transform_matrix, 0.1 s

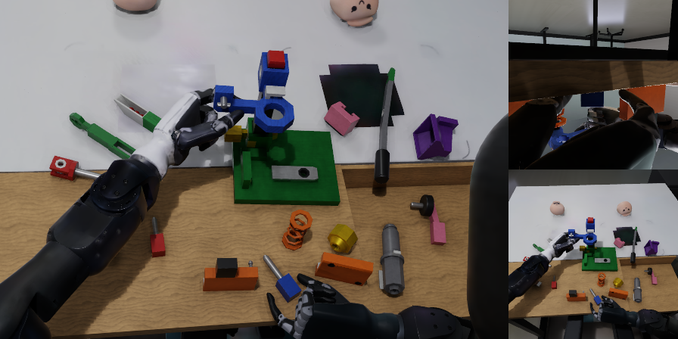R 320 4 12, 84 48 -26, -50 87 0, 48, tips -3 88 170, -5 154 186, -16 93 120, -33 96 122, -55 97 120. L 535 81 179, -1 -98 22, 100 -2 -5, 12, tips 0 115 156, 0 152 167, 8 104 106, 27 105 107, 46 109 110. Camera 3 195 849, 53 -16 -83, -9 -99 13
right matrix: -0.225 -0.497 0.838 0.320 -0.130 0.868 0.480 0.004 -0.966 -0.001 -0.260 0.012; gripper: 0.048; thumb: -0.003 0.088 0.170; index: -0.005 0.154 0.186; middle: -0.016 0.093 0.120; ring: -0.033 0.096 0.122; little: -0.055 0.097 0.120
left matrix: -0.057 0.998 -0.008 0.535 -0.218 -0.020 -0.976 0.081 -0.974 -0.054 0.219 0.179; gripper: 0.012; thumb: 0.000 0.115 0.156; index: 0.000 0.152 0.167; middle: 0.008 0.104 0.106; ring: 0.027 0.105 0.107; little: 0.046 0.109 0.110

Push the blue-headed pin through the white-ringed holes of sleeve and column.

right matrix: -0.226 -0.499 0.836 0.320 -0.131 0.866 0.482 0.004 -0.965 -0.001 -0.261 0.012; gripper: 0.007; thumb: -0.003 0.094 0.169; index: -0.004 0.140 0.185
left matrix: -0.058 0.998 -0.009 0.535 -0.218 -0.022 -0.976 0.081 -0.974 -0.055 0.219 0.180; gripper: 0.000; thumb: 0.000 0.115 0.157
